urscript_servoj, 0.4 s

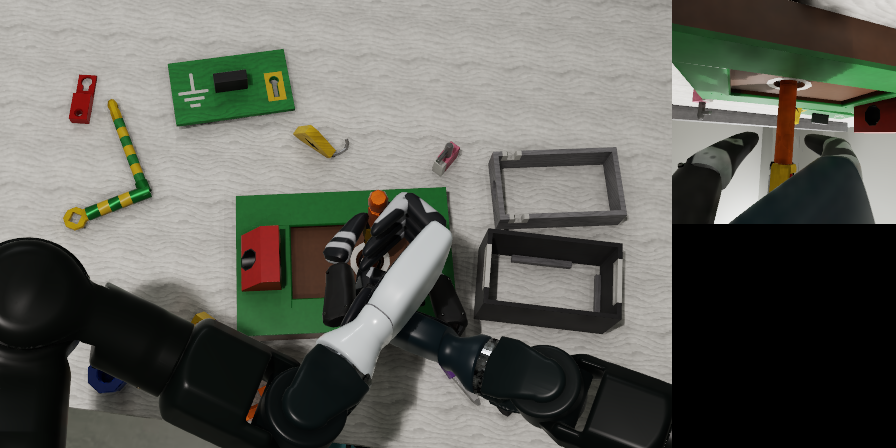R joints -68 -43 87 -11 -110 -4 0, 475 -13 93, 80 38 -46, -45 89 -5, 38, tips -6 63 201, 0 116 198, -12 80 139, -35 88 135, -57 99 133. L joints -91 23 -93 -23 81 7 -69, 494 1 203, 79 45 -43, 51 -86 5, 16, tips -15 90 186, -7 160 172, 5 111 123, 28 117 119, 51 127 115. Camera 196 -3 1006, 33 5 -94, 14 -99 0
servoj([-1.1840, -0.7422, 1.5159, -0.1943, -1.9216, -0.0693, 0.0001]) # right
rq_move(153) # right
set_thumb([-0.006, 0.063, 0.201]) # right
set_index([0.000, 0.116, 0.198]) # right
set_middle([-0.012, 0.080, 0.139]) # right
set_ring([-0.035, 0.088, 0.135]) # right
set_little([-0.057, 0.099, 0.133]) # right
servoj([-1.5807, 0.3945, -1.6188, -0.4050, 1.4064, 0.1306, -1.2108]) # left
rq_move(211) # left
set_thumb([-0.015, 0.090, 0.186]) # left
set_index([-0.007, 0.160, 0.172]) # left
set_middle([0.005, 0.111, 0.123]) # left
set_ring([0.028, 0.117, 0.119]) # left
set_little([0.051, 0.127, 0.115]) # left

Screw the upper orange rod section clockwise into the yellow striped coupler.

rq_move(156) # right
set_thumb([-0.006, 0.064, 0.201]) # right
servoj([-1.5804, 0.4045, -1.6211, -0.4265, 1.4075, 0.1324, -1.2225]) # left
rq_move(255) # left
set_index([-0.007, 0.159, 0.172]) # left
